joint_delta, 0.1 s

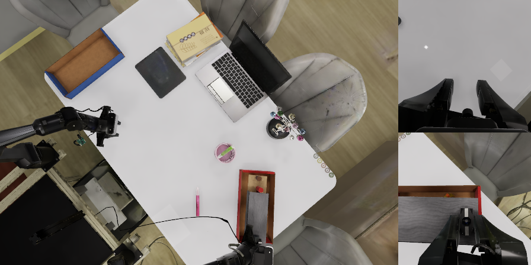R joints -25 119 -112 -9 51 26, 479 -533 161, 41 -34 -85, -68 -74 -4, 19. L joints -15 98 -62 -19 44 43, 331 158 88, 27 -30 -92, -75 -66 0, 32. Camera 533 -142 1063, 6 7 -100, 77 -64 0

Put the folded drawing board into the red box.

R498503502503512494481 L500500500500500500501
